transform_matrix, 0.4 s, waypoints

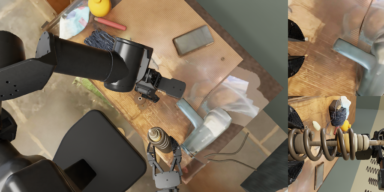R 346 -119 138, 55 79 -28, 83 -51 20, 59. L 451 12 113, 10 -28 -95, -91 -41 3, 27. Camera 347 -32 1061, 6 7 -100, 73 -68 0
right matrix: -0.015 0.834 0.551 0.346 0.342 -0.514 0.787 -0.119 0.939 0.201 -0.278 0.138; gripper: 0.059
left matrix: 0.405 -0.909 0.096 0.451 -0.864 -0.415 -0.284 0.012 0.299 0.032 -0.954 0.113; gripper: 0.027

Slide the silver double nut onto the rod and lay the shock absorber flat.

right matrix: -0.016 0.834 0.552 0.346 0.341 -0.514 0.787 -0.119 0.940 0.201 -0.276 0.137; gripper: 0.018
left matrix: 0.477 -0.877 0.063 0.480 -0.869 -0.481 -0.117 0.008 0.133 0.002 -0.991 0.051; gripper: 0.025
